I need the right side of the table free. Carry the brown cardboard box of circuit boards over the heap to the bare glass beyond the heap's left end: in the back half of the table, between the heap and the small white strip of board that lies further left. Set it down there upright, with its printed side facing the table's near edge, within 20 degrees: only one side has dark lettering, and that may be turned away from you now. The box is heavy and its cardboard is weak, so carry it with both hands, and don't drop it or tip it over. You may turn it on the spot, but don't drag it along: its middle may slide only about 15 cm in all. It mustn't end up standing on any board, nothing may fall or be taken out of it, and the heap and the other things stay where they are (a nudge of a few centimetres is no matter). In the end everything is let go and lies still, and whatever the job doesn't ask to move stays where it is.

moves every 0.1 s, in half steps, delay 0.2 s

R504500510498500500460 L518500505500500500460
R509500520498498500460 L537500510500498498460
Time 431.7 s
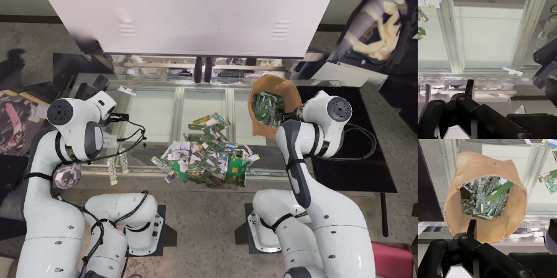C562 R584696376499588548400499498088e568652226 L402692372498587550400499498087e417654221

R518504539496496500460 L573504520500496498460
R525506551494496500470 L591506528500494498470
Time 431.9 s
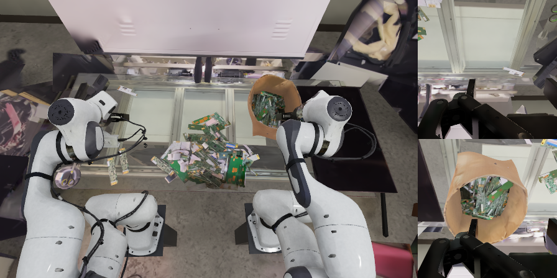C562 R585696378498588547400499498069e569649229 L407692373498587550400499497069e417653222

R529508563492496500480 L616512532498494496480
R531508567492494500491 L622514536498494496489
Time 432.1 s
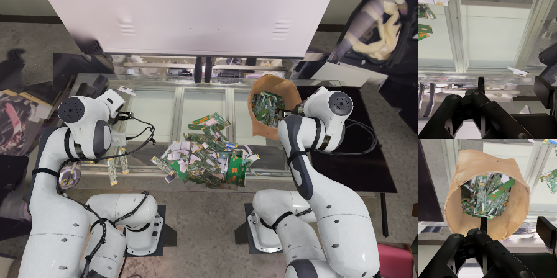C562 R587697382498589546400499496054e570645234 L415693375498587550400500496054e417651224

R533514566492494500500 L626516538498492496500
R533516566494494500500 L626516538500492496500
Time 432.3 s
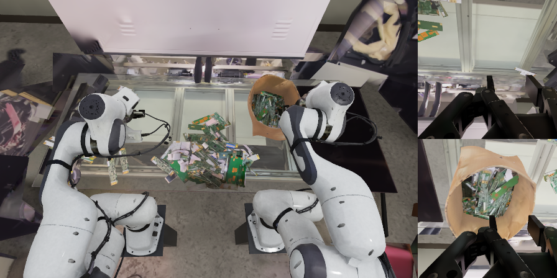C562 R590698389497590543400499495044e572638242 L427695379498587549400501494043e417647228

R531518569494494500500 L626520536500494496500
R531518569492494500500 L626522536500494496500
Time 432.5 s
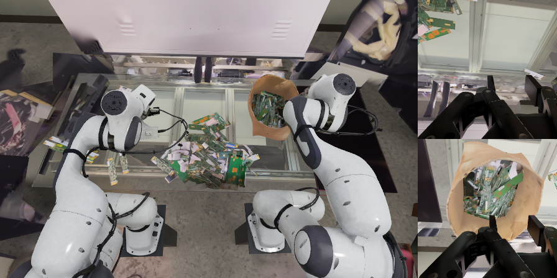C562 R594700397496592540400499492044e575632253 L443697383498588548400503491043e419641234

R531522569492494502500 L626528536498492496500
R531522569492494502500 L626528538498492496500
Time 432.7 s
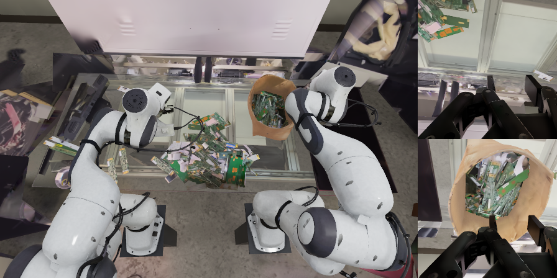C562 R597702402495592538400499491044e576629260 L453699386498588548401504489043e421638239

R531526567492494500500 L624530538498492496500
R531526567492494500500 L624532538500492496500
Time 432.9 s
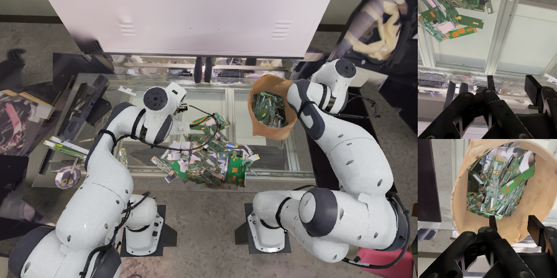C562 R601705411494594535401498488044e578626273 L470703390499588547401506486043e426633249

R529528567492494500500 L624534538500492498500
R531530567492494502500 L624536540500492498500
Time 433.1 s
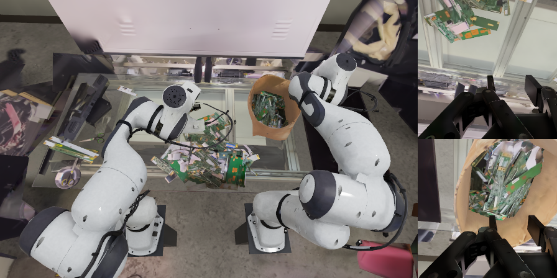C562 R604708418494595532401498486044e578625282 L483707393499589546402507483043e430630258

R531532569492494502500 L624538540500494498500
R529534569492494502500 L624540540500494496500
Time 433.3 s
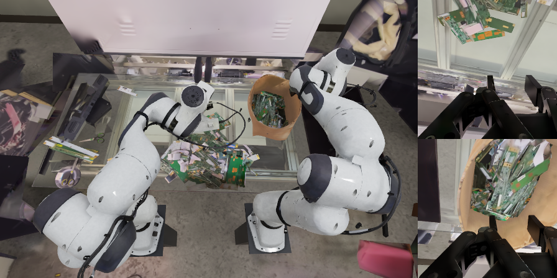C562 R607711424493595529401497484044e578625292 L495711396498589546402508481043e434628268

R531536569492494500500 L626544540500492496500
R531536567494494500500 L620544538498492498500
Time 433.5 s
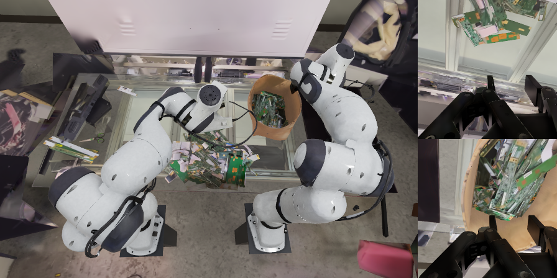C562 R610714430492596527402497483044e578626300 L505714399499589546403509479043e436627278

R520520539 L575526528
R520522539496496502500 L575524528500494496500
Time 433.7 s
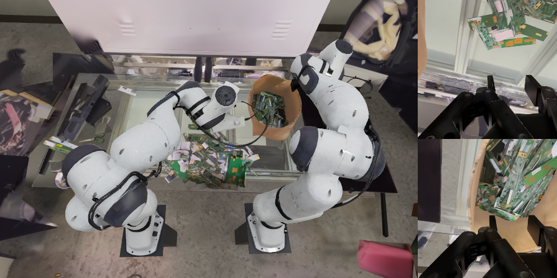C562 R612718436492597524402497481044e578628309 L517719402498589545403510477043e434628294

R509510520 L551516516
R522526543494496500500 L587532518502496500500
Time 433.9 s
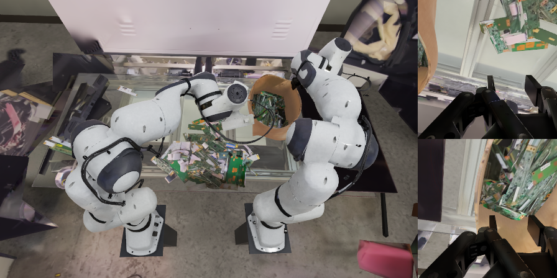C562 R614720440491597523402496480044e578630316 L525722405499590544404511475043e431631312

R527538555492496500500 L598540537500494498500
R534544570492496500500 L632556540500492496500
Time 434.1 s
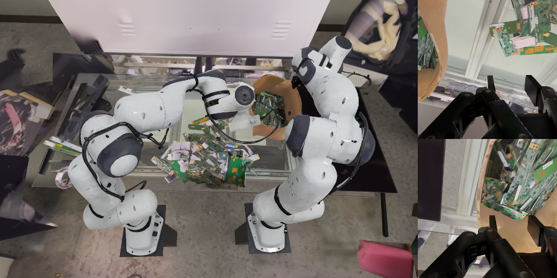C562 R616723444491597521402496478044e578633322 L534725407499589545404512474043e433636322

R531544567492494500500 L618556538498492498500
R525534555494494500500 L596534539500494498500
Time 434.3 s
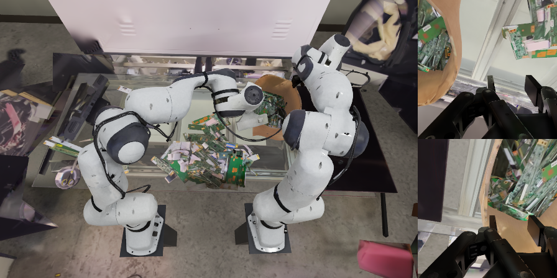C562 R619728450491598519403495478044e579637328 L544731409499590543405513472043e439643330

R516518535 L565520525
R513514525498498502500 L549520516502498500500
